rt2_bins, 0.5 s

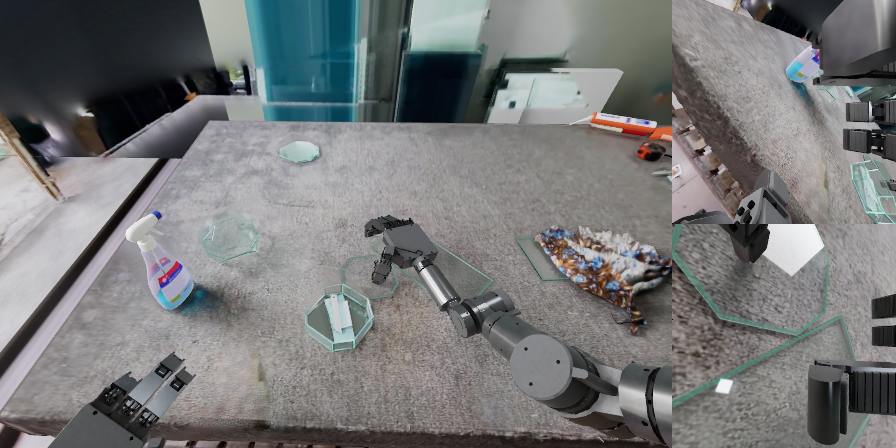R 624 -119 29, 12 36 -92, -98 20 -5, 123, tips -59 -28 152, -101 -167 146, -77 -188 143, -6 -90 65. L 230 300 104, 45 -2 -89, 88 -15 44, 78, tips -60 69 138, -74 155 130, -52 182 130, -11 105 32. Base. Camera 58 1 698, 72 0 -69, 0 -100 -1

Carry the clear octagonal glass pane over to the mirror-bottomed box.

0 126 126 128 130 129 128 1 127 128 128 128 128 128 128 128 128 128 128 128 128 128 127 128 128 128 96 128 128 128 128 128 128 128 128 128 128 128 128 128 128 128
